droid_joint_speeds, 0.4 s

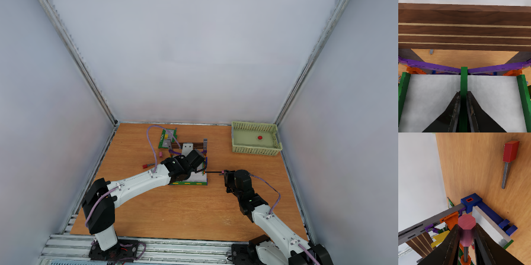R joints 21 64 26 6 0 100, 320 -186 129, 79 30 -53, -56 -2 -83, 16. L joints -51 106 86 -37 -35 -42, 366 9 169, 72 3 -69, 3 -100 -1, 7. Camera -51 -64 895, 63 2 -77, 3 -100 0

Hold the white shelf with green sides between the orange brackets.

[0.22, 0.09, 0.05, 0.03, 0.20, 0.12, 1.00, 0.00, 0.00, 0.00, 0.00, 0.00, 0.00, 1.00]
